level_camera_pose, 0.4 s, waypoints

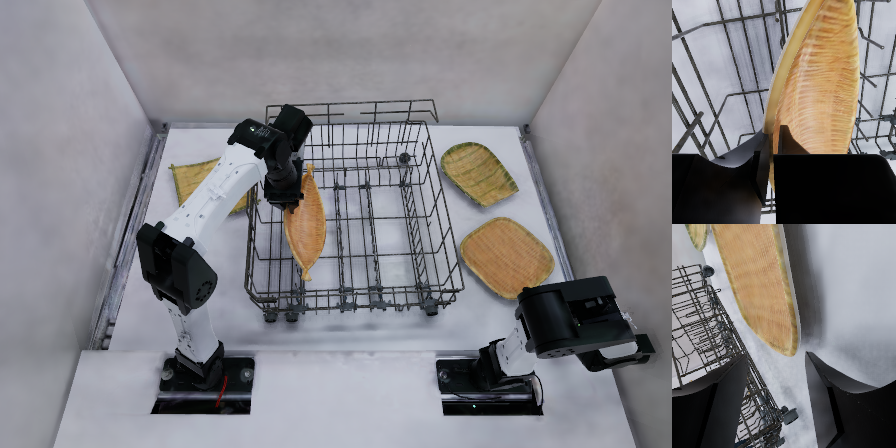R 455 894 351, -10 49 87, 10 87 -48, 46. L -98 746 510, 6 95 31, 100 -4 -7, 7. Camera 952, 1 85 53, 100 -1 0
R614724338490549587510587452046 L475686378506595531600496493007

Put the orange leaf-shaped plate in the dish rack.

R611728341489549586509587452046 L483698381481592534598520500000
